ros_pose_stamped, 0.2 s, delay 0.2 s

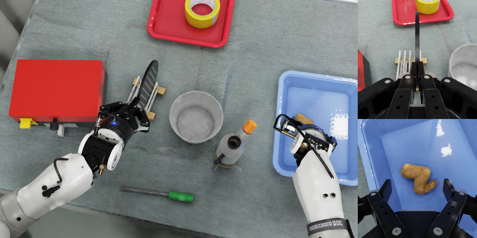R 522 -327 62, 56 -15 -82, -26 -97 0, 80. L 453 132 172, 81 -11 -58, -14 -99 -1, 6. Camera 156 -42 1052, 30 6 -95, 21 -98 0
right_pose: {position: {x: 0.5216, y: -0.3267, z: 0.0617}, orientation: {x: 0.945, y: -0.124, z: 0.301, w: 0.039}}
right_gripper: {position: 0.0800}
left_pose: {position: {x: 0.4529, y: 0.1324, z: 0.1723}, orientation: {x: 0.886, y: -0.062, z: 0.459, w: 0.029}}
left_gripper: {position: 0.0059}

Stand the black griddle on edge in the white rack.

right_pose: {position: {x: 0.5215, y: -0.3267, z: 0.0616}, orientation: {x: 0.945, y: -0.124, z: 0.301, w: 0.039}}
right_gripper: {position: 0.0793}
left_pose: {position: {x: 0.4516, y: 0.1320, z: 0.1578}, orientation: {x: 0.888, y: -0.061, z: 0.456, w: 0.030}}
left_gripper: {position: 0.0000}
